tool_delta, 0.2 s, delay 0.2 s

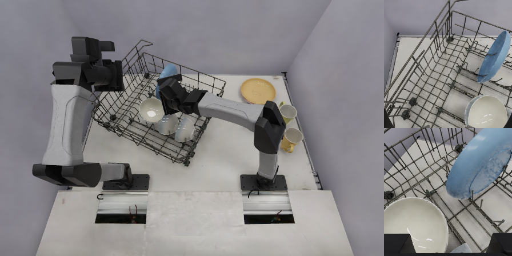R -107 679 477, -46 64 61, 86 17 48, 29. L -284 533 468, 0 72 69, 100 0 0, 48. Camera 855, 0 87 49, 100 0 0

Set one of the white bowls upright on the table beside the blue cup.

R503497526504499502499 L500500500500500500502
